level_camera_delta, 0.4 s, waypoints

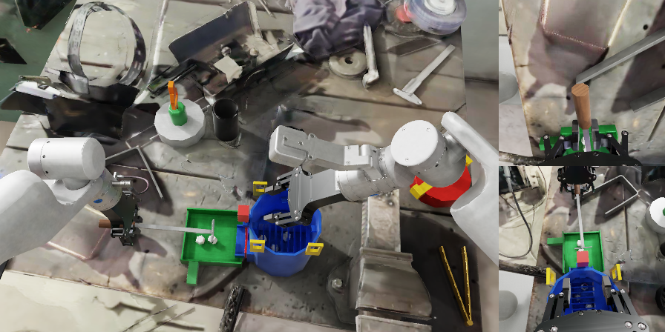R 42 663 279, -71 71 5, 6 -1 100, 41. L -216 796 293, 13 99 -1, 6 1 100, 15. Camera 879, 0 89 46, 100 0 0

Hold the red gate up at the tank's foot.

R451542501499499500499 L500500500500500500485
